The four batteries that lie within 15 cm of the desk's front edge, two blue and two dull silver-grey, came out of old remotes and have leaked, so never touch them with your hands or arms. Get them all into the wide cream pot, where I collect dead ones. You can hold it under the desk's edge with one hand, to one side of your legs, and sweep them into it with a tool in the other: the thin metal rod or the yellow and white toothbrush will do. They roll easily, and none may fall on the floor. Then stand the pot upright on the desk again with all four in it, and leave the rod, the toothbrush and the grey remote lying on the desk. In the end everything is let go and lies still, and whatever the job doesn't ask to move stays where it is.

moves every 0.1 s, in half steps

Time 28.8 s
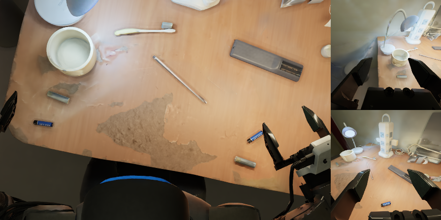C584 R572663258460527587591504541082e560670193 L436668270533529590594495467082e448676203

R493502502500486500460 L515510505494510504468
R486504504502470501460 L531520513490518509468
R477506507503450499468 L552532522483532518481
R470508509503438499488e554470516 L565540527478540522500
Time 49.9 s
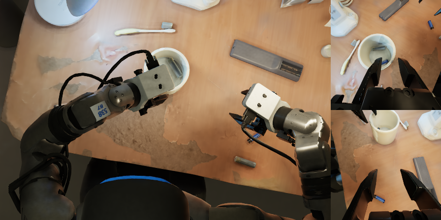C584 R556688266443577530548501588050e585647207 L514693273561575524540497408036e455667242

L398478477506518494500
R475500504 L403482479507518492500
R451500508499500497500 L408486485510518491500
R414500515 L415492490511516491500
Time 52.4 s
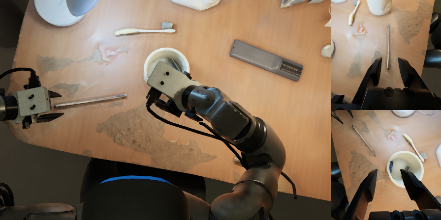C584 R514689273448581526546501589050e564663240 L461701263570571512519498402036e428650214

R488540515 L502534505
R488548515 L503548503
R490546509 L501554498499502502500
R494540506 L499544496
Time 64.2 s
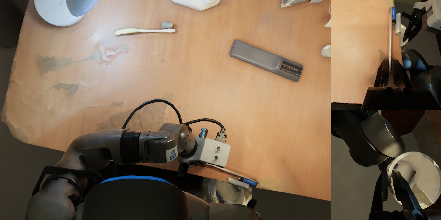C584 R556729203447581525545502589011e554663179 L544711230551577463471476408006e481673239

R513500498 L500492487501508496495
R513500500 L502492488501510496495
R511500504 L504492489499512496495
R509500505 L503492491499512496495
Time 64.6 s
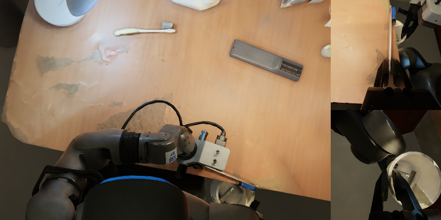C584 R558729202446581524544503590011e556662180 L543711228549578461466475409006e480673239

R507500505 L505492491499512496495
R502500505 L505492493501512496495
R502498505 L505492493501512496495
R502498505 L506492494499510496495
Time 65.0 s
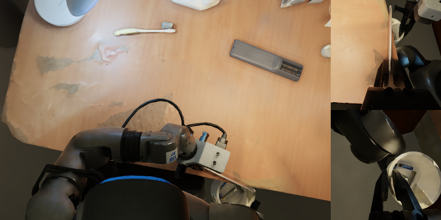C584 R558729202446581524545503589011e556663180 L543711228547578459462476411006e480672240

R502498505 L508492494499506496495
R503500503 L510492497499504496495
L510492497
L510492497
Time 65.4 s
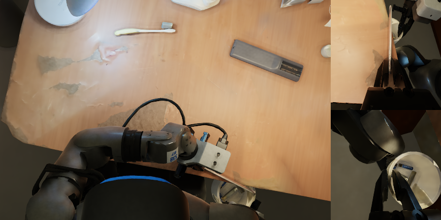C584 R559729202446581525545502589011e556663180 L543711227546578457460475412006e481672241

L507492498
L504494499
L503496499
hold
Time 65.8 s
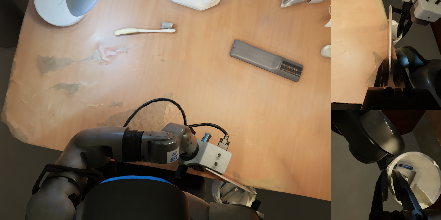C584 R559729202446581525545502589011e556663180 L544711227547577457459476412006e481672241

hold
R497502484499500497491 L499492515499500496495
R496504469498502495491 L496486530498498493495
R493508440494504492491 L490480554499498491495
R488508424494504492491 L483478568499496491495
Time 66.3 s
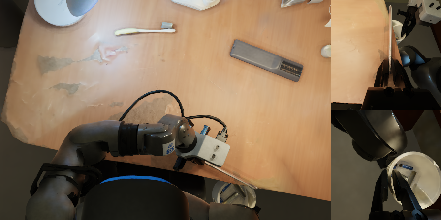C584 R559730197450583526547500588011e555661178 L543708233550575457458477412006e478670243

R489486427494502494491 L464482572501490492495
R491462440493502495491 L449486567505484491495
R498430468 L433490559511480493495
R503412492 L428492549513478492495
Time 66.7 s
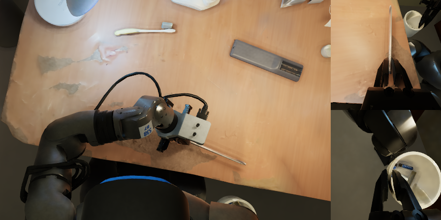C584 R558722187454585523548502588011e551654172 L533707244556575464466481408006e467669245

R506396506 L424494550515476493495
R502388511 L425494552518476491495
R501384511 L429492554520476490495
R502384513 L425494557520476492495
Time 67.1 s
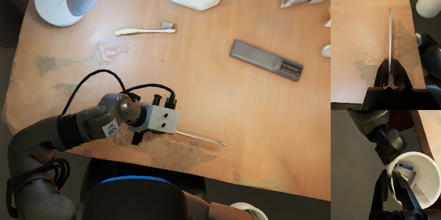C584 R559705186454586523548502588011e548641166 L521707250562575476477488403006e454669240

R502392524 L425496557519476494495
R504400537505500504491 L428498555519476494495
R509440573505502504491e530442506 L448510541516482495495
R514476600505502504491e547478512 L469518529511490498495
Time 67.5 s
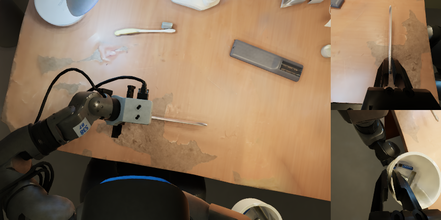C584 R560688194452584524546501589011e551627165 L509708257568573491489498401006e444667233

R513504615503504503491 L486524521506494500495
R513510615501506504491 L486526516503494503495
R516510612501508504491 L489518509
R516508612501508504491 L490512503
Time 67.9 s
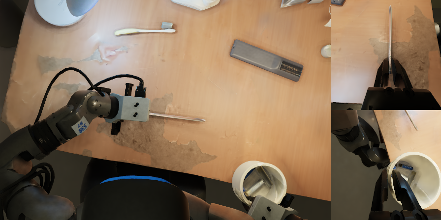C584 R562690215449582526545500589011e563631170 L508710259568573493491499400006e444667233

R518510608501508503491 L490508503
R516510607499506502491 L490508503
R514520577499506504491 L490508503
R510530550497506503491 L490508503
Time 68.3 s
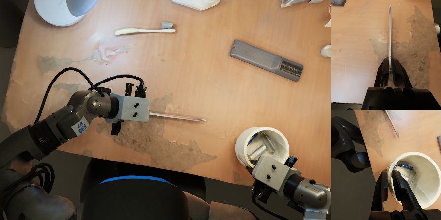C584 R565692233448581527546500589011e574637179 L508710259568573494491500400006e444667233

R509536518497506501491 L490508503
R504534506 L490506503
R503530499 L490506503
R502524501 L493506502
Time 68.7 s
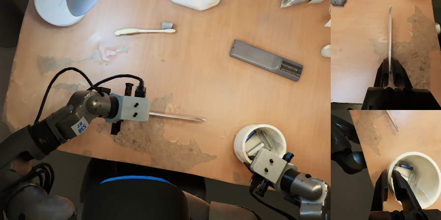C584 R565698234448581527548502588011e575641181 L508710260568573494491500400006e444667232

R501512503 L493506502
R503506503 L493506502
R504504501 L493506502
R504502501 L493506502
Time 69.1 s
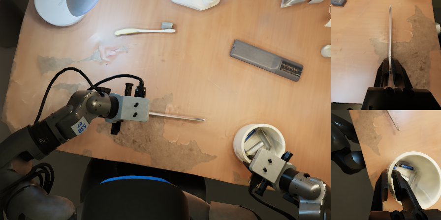C584 R565699234448581527547501588011e575642182 L508710260569573494491500400006e444667232

L494506500
L494506500
L493506502
L494504500
R500500500500500500523 L498502499500498500527
R497500501500500500523 L503500499501498498527
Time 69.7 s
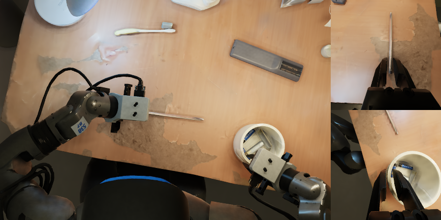C584 R565699234448581527548501588015e575642182 L508711260568573495492501400013e444667232

R501480498500500500517 L501480496499502497519
R505462498 L496462494
R520440490504498506540 L475438498498502493540
R535428485507498509540 L465420505501502485540
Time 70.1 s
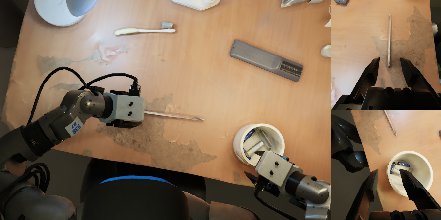C584 R567693233447581527548502588056e575639180 L504706260568574495493499400055e441665231

R550436477512498515536 L449428506501502479536
R560446474513500517517 L453436503501506473517
R542468483511500512506 L469456504503504478506
R522482493507500505500e503490503 L493468508505504485500
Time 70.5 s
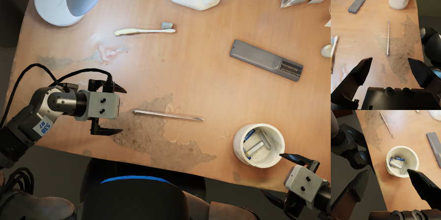C584 R575686229441575531548501588082e575637179 L495699260574567494493499400081e434659226

R504492499e504488501 L506480506505502491500
R501494498 L503488503
R500496500 L503488503
R500496500 L503488503
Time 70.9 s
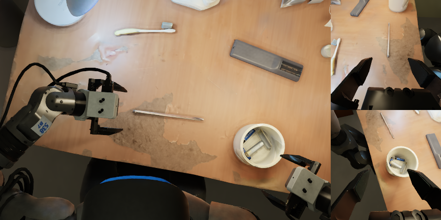C584 R575685228441574531547501588082e575636180 L495698260575566494493500400081e434659226

L504490501
L504494501
L502496501
hold
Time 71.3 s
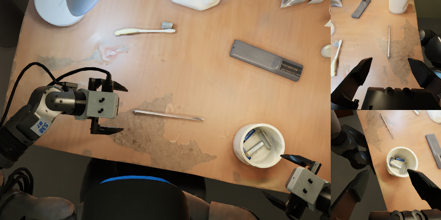C584 R575685228441574531547501588082e575636180 L496697260576565495492501400081e434659226

hold
hold
hold
hold
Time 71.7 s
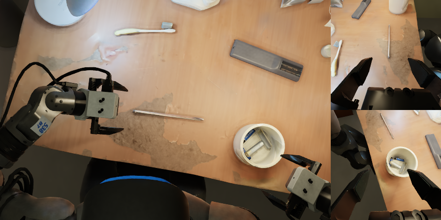C584 R575685228441574531547500588082e575636180 L496697260576565495492501400081e434659226

hold
hold
hold
hold
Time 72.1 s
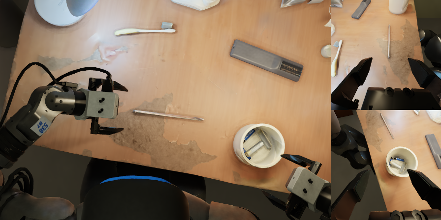C584 R575685228441574531547500588082e575636180 L496697260576565495492501400081e434659226

hold
hold
hold
hold
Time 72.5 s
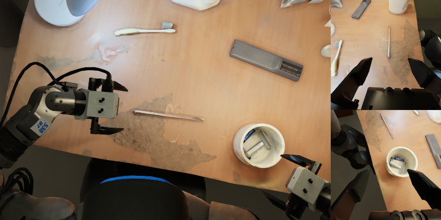C584 R575685228441574531547500588082e575636180 L496697260576565495492501400081e434659226

done
